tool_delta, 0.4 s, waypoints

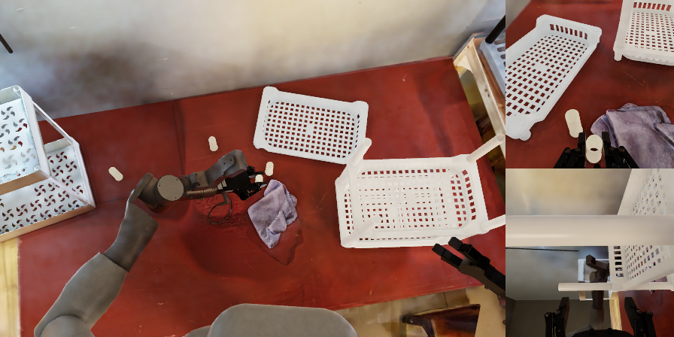R 383 858 122, -79 0 62, 0 100 0, 69. L 20 1035 316, 82 51 25, 29 0 -96, 19. Camera 1084, 0 95 32, 100 0 0

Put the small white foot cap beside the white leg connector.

R500500500500500500501 L494500504500500500512
